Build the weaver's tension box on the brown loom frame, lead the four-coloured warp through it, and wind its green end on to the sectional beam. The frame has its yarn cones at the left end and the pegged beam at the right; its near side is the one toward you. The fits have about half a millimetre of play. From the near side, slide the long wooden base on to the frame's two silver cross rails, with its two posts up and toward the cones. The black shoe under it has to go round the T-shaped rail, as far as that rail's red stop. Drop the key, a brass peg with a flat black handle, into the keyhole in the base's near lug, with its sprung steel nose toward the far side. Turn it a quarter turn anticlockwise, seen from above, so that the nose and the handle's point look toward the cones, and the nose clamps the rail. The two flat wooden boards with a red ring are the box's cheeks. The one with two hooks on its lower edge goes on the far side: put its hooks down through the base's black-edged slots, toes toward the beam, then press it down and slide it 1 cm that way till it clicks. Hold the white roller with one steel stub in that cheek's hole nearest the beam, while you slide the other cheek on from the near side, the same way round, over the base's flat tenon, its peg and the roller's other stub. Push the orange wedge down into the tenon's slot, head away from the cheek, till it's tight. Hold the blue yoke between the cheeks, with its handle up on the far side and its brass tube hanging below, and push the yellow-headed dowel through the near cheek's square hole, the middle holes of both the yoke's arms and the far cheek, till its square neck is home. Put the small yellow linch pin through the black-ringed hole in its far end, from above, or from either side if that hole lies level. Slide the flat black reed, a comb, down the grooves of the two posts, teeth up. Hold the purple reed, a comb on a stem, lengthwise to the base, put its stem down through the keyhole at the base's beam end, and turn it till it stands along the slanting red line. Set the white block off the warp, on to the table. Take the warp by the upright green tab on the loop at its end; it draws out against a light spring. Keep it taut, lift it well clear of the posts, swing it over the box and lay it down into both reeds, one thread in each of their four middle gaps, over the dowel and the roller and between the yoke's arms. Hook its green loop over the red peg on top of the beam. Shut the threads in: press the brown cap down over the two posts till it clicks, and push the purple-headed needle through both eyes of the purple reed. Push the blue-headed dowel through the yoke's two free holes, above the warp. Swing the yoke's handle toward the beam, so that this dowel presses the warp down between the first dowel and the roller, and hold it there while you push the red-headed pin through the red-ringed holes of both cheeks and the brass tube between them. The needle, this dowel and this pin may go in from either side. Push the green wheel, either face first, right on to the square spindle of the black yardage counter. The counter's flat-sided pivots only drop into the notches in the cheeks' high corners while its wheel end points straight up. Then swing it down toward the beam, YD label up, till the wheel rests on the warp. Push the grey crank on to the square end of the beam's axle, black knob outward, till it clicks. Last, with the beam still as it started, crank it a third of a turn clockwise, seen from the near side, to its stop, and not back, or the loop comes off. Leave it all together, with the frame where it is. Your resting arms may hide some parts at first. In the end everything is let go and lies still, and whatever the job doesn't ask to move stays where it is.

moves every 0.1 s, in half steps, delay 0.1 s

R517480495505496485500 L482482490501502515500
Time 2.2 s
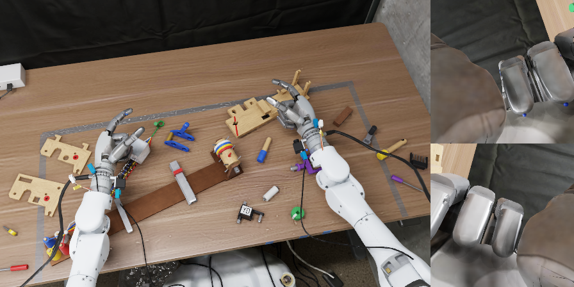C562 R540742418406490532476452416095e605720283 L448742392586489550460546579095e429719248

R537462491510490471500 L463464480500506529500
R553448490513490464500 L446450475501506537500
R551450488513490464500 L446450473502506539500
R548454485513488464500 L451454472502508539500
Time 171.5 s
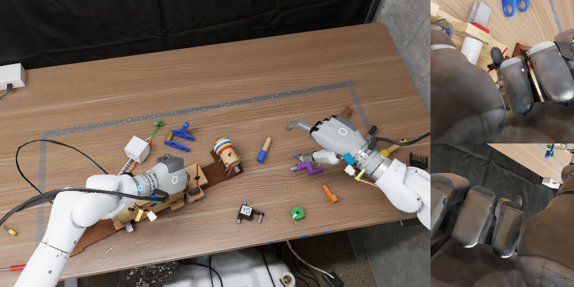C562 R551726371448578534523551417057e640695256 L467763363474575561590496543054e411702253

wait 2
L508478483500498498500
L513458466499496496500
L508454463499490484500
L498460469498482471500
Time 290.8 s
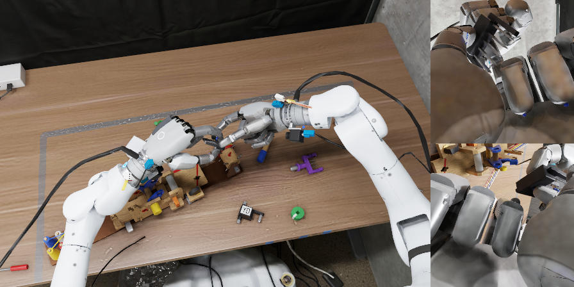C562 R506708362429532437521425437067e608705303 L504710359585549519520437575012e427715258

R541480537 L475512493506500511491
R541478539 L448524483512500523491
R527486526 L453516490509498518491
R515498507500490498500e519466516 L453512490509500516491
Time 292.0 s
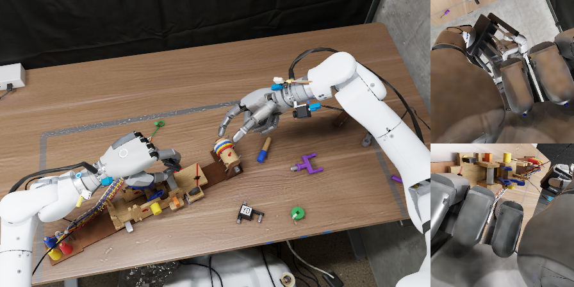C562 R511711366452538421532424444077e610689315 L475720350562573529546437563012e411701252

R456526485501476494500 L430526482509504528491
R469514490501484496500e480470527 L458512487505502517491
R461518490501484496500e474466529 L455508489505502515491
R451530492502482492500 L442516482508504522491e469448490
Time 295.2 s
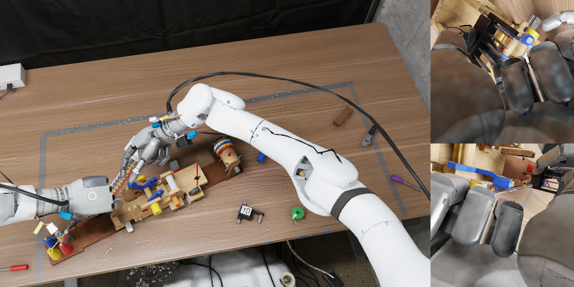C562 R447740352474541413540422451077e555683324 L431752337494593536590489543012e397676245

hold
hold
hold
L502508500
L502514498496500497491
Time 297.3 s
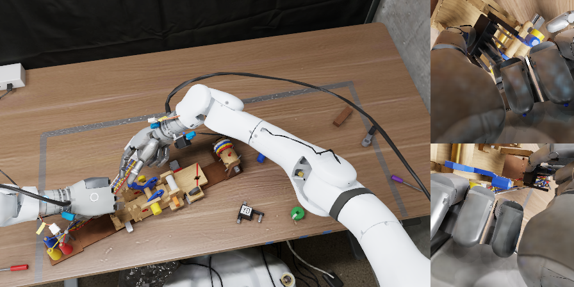C562 R447740352474542413540422451077e554683324 L432755337496594535590488543012e398678246

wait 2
L498504500
L500506500
L502506500
L504506501
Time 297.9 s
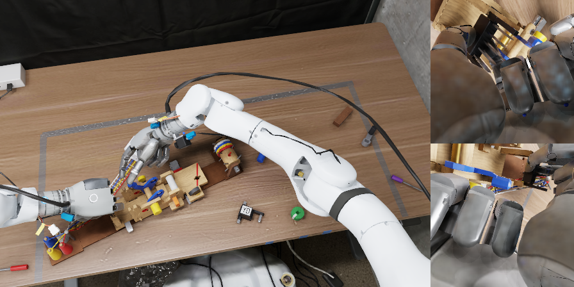C562 R447740352474542413540422451077e554683324 L431756337496594534590488543012e398679246

L502510500
L502514500
L502514500
L502510500
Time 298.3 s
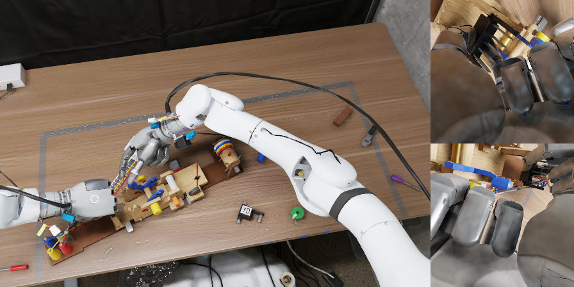C562 R447740352474542413540422451077e554683324 L431758337496594534590488543012e398679246

L502508500
L502508500
L500508500
L500512500
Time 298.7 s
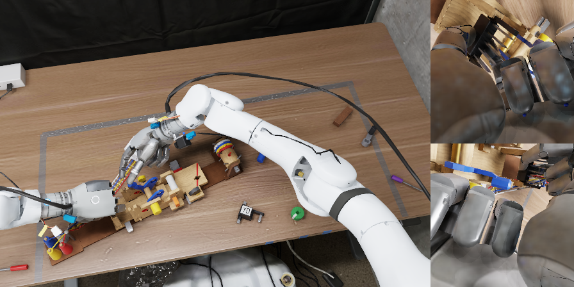C562 R447740352474542413540422451077e554683324 L431759337496594534590488543012e398680246

L502516500
L502516500
L500514500
L500516500
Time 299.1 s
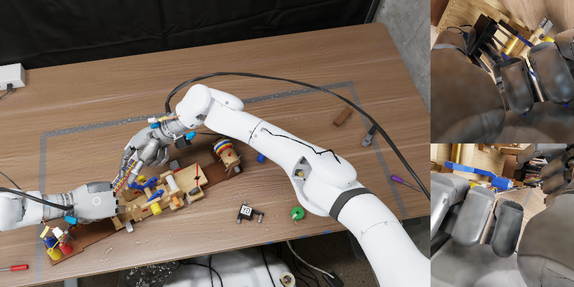C562 R447740352474542413540422451077e554683324 L431762337496594534590488543012e399681247

L500516500
L500500500
hold
L500500500
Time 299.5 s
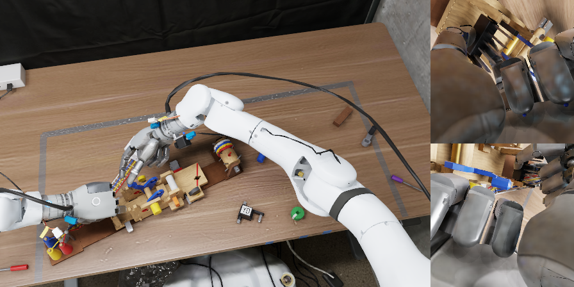C562 R447740352474542413540422451077e554683324 L431762337496594534590488543012e399681247

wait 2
L500506500
L500512500
L500514498
L500500500
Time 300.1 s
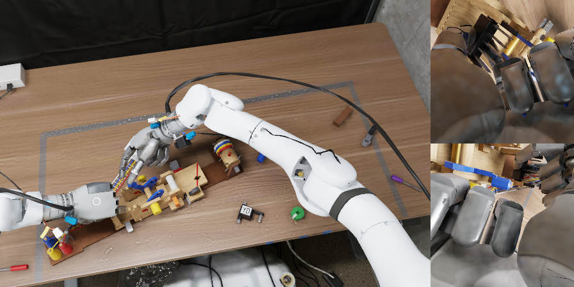C562 R447740352474542413540422451077e554683324 L431762337497594535590487543012e399681247

hold
hold
hold
hold
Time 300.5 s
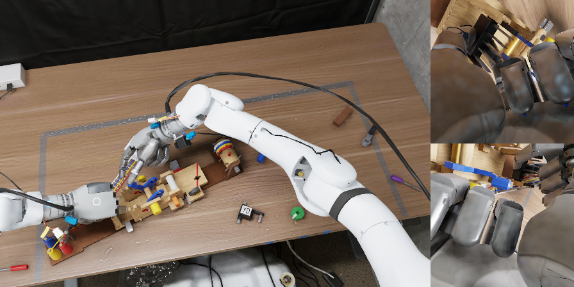C562 R447740352474542413540422451077e554683324 L431762337496594535590488543012e399681247

L500502500
hold
L500502498
L500504498
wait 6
L498502498
L498502500498498502491
hold
hold
hold
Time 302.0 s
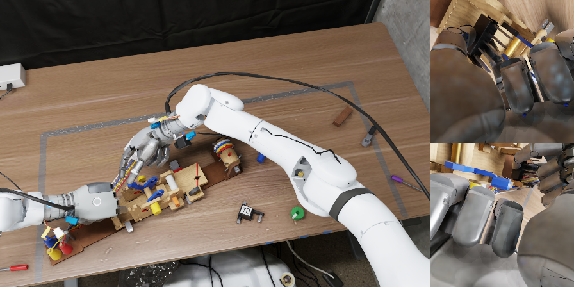C562 R447740352474542413540422451077e554683324 L431763337496594534589488543012e399682247

hold
L498506500
L500510500500500498491
L500508500
L500506500
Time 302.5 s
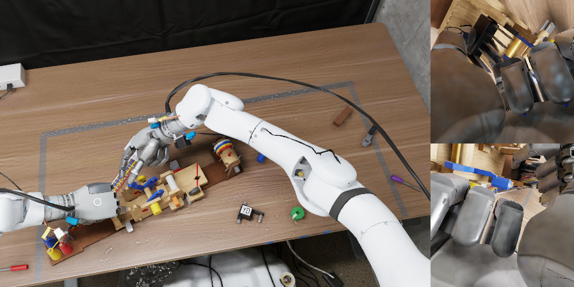C562 R447740352474542413540422451077e554683324 L431763337496594534589488543012e399682247

L500504500
L500500500
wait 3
L500500500500500500514
L500500500500500500511
L500500500500500500508
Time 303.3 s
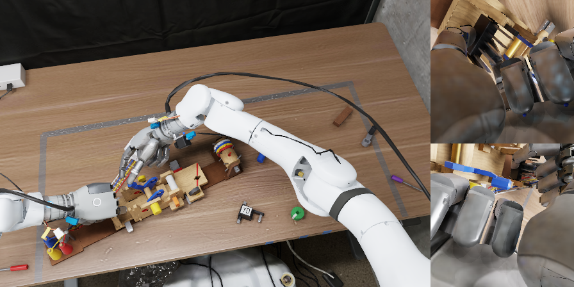C562 R447740352474542413540422451077e554683324 L431764337496594534589488543017e399682247

hold
hold
hold
L500496500500500500507
L500494500500500500507
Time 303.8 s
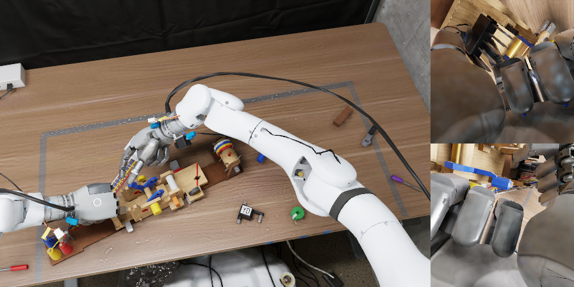C562 R447740352474542413540422451077e554683324 L431764337496594534589488544020e399682247

L500492502
L502490502
L501490504
L499492504
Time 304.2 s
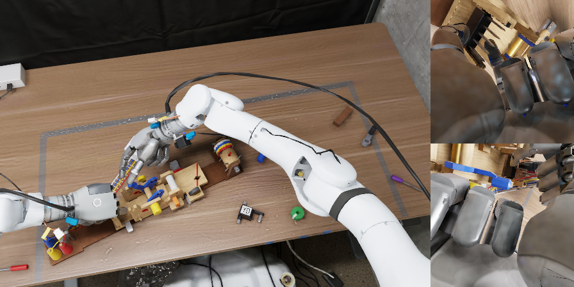C562 R447740352474542413540422451077e554683324 L432763336496594533589488544023e399682247

L499496504
L499496504
L499496504
L499496504
L500496502
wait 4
R527494509506500499500 L500474500500498498500
R555488519513502498500 L502450500
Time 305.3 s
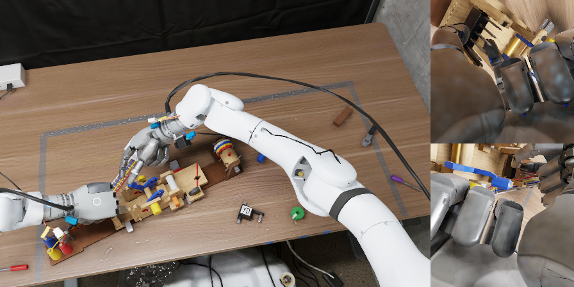C562 R448740352475543413540423450077e557683325 L432761337497594533589487544023e399681246

R547492518511502498500 L498462502500498500500
R546490513511502498500 L502478502497490495500
R554486515515502499500 L506486501494482491500
R571484525516504499500 L504488501492480490500
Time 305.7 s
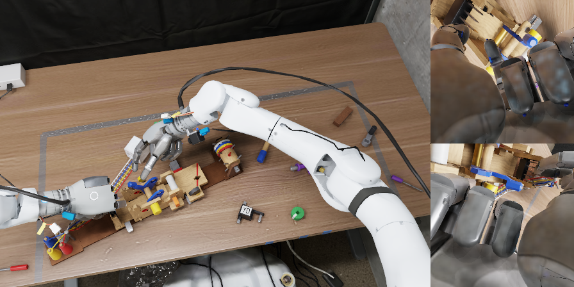C562 R459737357474552418538428442078e570684327 L433754338499595532585484550023e398679245

R548490514510502500500 L500496498493486494500
R547488512510502500500 L506496499495486495500
R558486516515502499500 L516494503494482491500
R570484526517504497500e567506489 L518492504492482490500
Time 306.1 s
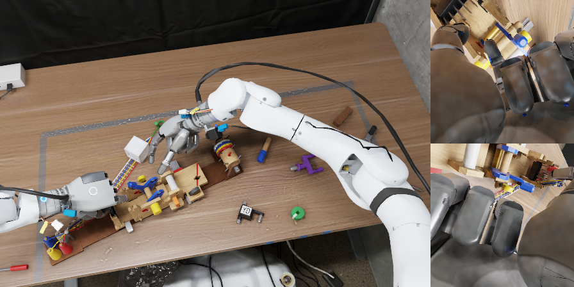C562 R470735360473559424536433435078e582684327 L435752338501596528577482561023e398679243

R549488518511502498500e545508489 L512496500493488494500
R547486510508502502500 L520498504495486493540
R560486516514504501500 L531496506494482491540
R572484525517504497500 L532498504492482490535
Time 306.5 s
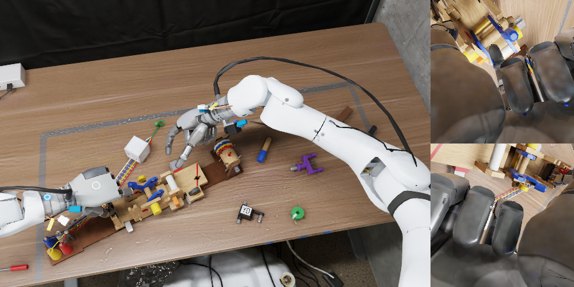C562 R481732364472566430534439428078e593684325 L440749340504597524568480570060e398680241

R550488516511502498500 L520502500493488494520
R550488514513502498500 L526502503493486494509e509524486
R560486516515502499500 L537498508494482491500e512532482
R571484525516504499500 L549496510495482487500
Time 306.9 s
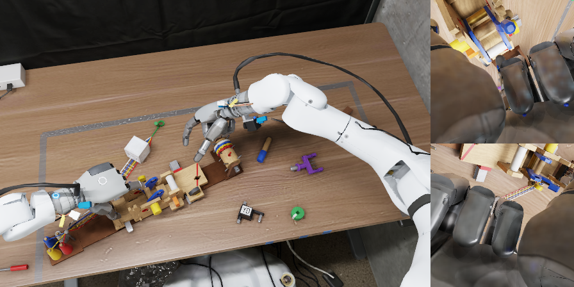C562 R492729368472573438533446422078e603683322 L445748342507598520559480579079e399682238

R549488518512504500500 L532502504495488493500
R550490516513504498500 L536502505493488493500
R560488516515502499500 L547500510492482490500
R572484525517504497500 L557500512492480488500e516538483
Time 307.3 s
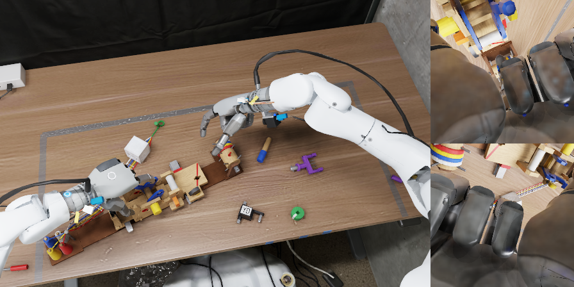C562 R503727372471579446531454417078e612680318 L453748345511598517547480586079e400687236

R551488519513504498500 L544502505495488493500e515536485
R550488516513502498500e534498474 L547500508496488491500
R560486516515502499500e539496467 L552498515494482489500
R571484523515504499500 L565500513493482486500
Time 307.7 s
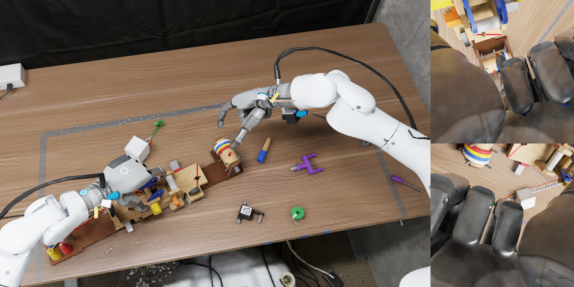C562 R515724376471584455529462412078e620678313 L462747347515598515536481591079e403692234

R552490517511504498500 L550504504494488491500
R552490517511504498500 L554504507496488491500
R560488518515502499500 L561504512494482491500
R573486523516504499500 L573504513492482488500
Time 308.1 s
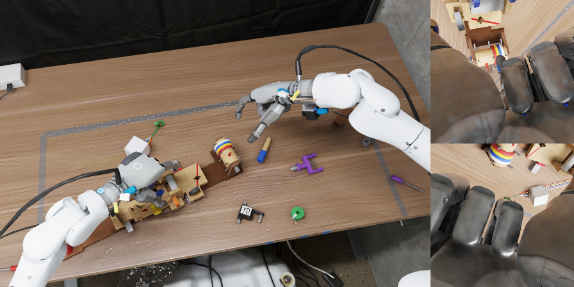C562 R526721380471589464527471408078e628675307 L471748350519597513523483596079e407699233

R552490515511504498500 L556504505494488491500
R552492515511504498500 L557502510494488491500
R558486518515502499500 L562504517494484489500
R573486523517504497500 L578502516495482487500
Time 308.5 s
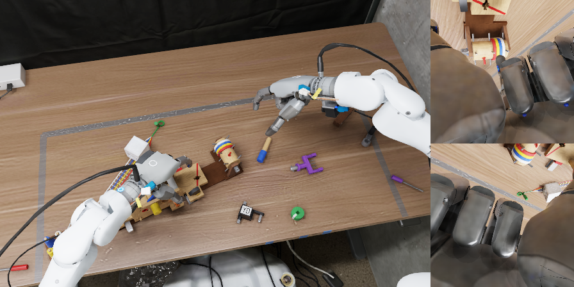C562 R537718384471592473525480405078e634671301 L482749353524596511511486598079e413707234

R554492517511504498500e519494469 L560502508496488491500
R554492515511504498500e516498471 L562500508494488491500
R560490516515504499500 L564504517494484491500
R573488523517504497500 L580502516493482486500
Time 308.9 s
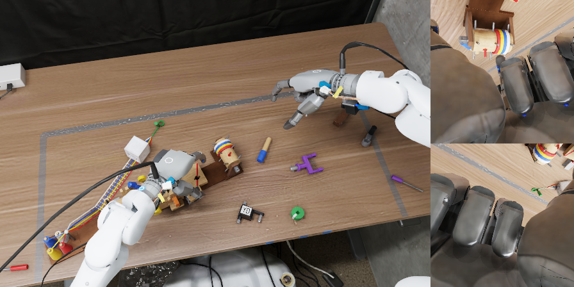C562 R548715388471594483522490403078e638668294 L493750357529595510498490599079e422715236

R554494515511504498500 L562502508494488489500
R554492515509504498500 L561502510496490489500
R562488519513502498500e512480472 L564506517494484491500
R574486525517504497500e511498467 L580508516492482488500
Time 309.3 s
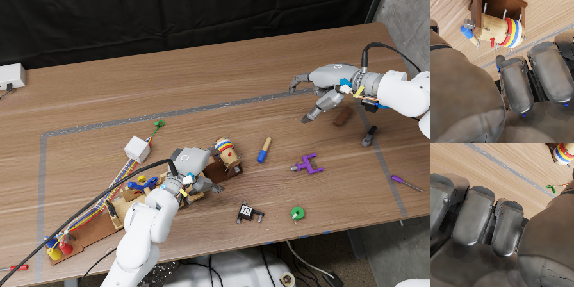C562 R559712392472596493521499402078e641663289 L504750360534594511486494599079e432722239

R556494517511504498500 L564506509494488489500
R553496513509504498500 L562508508494490491500
R562492517513504498500 L562510517494486491500
R573486523516506499500 L581508514492486488500
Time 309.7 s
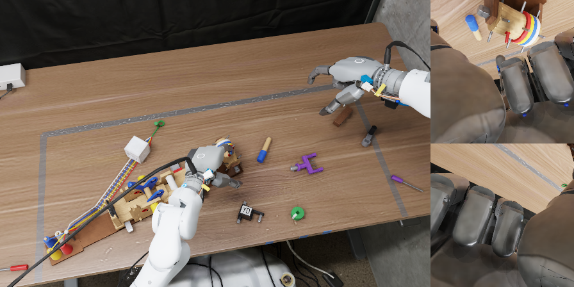C562 R572709396473596505519510402078e643664284 L517752364539591511474500597079e446727243

R554496515511504498500e504526480 L562508508495490493500
R554498513511504498500e503538484 L561508510
R558488518514504501500 L566512517
R571482525516506501500 L578512520
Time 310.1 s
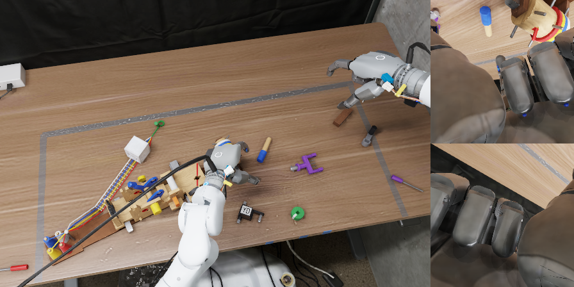C562 R582707399474596513517518403078e643669280 L527754366541591511470502596079e455729247

R548488516510504500500e495546495 L554508513
R538492512508502500500e492554498 L553508513
R534482515510502502500 L560512518
R545476521512504502500 L578514518
